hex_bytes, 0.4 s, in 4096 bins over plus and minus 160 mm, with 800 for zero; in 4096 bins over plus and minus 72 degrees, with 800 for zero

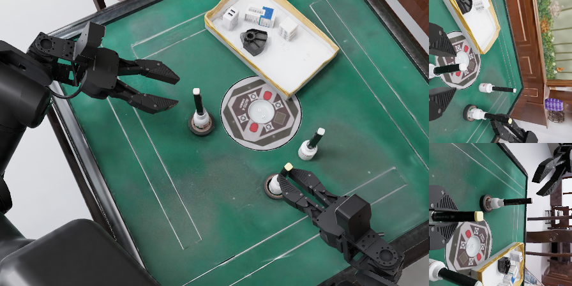R 150 852 212, -55 48 69, 78 0 62, 16. L -86 788 376, 88 47 -3, -3 0 -100, 46. Camera 968, 0 95 32, 100 0 0

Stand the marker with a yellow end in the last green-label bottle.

7FD7FF8017FF8017FF934800800800800800800939
